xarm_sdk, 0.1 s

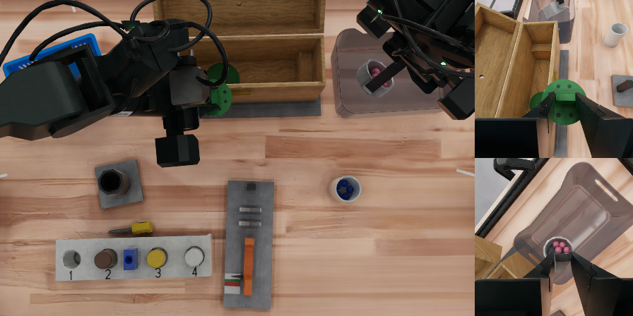R 212 -232 163, 20 -2 -98, -69 -71 -13, 16. L 164 40 145, 13 -67 -73, -99 -8 -10, 22. Camera 2 1 858, 11 0 -99, 0 -100 0
right.set_servo_cartesian([211.8, -232.2, 163.3, -172.4, -9.0, -45.4])
right.set_gripper_position(172)
left.set_servo_cartesian([164.0, 40.5, 145.0, -172.4, -42.2, -90.3])
left.set_gripper_position(231)

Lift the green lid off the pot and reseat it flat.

right.set_servo_cartesian([214.3, -233.0, 154.4, -174.5, -7.7, -50.6])
right.set_gripper_position(0)
left.set_servo_cartesian([164.0, 40.5, 145.1, -172.3, -42.2, -90.3])
left.set_gripper_position(0)
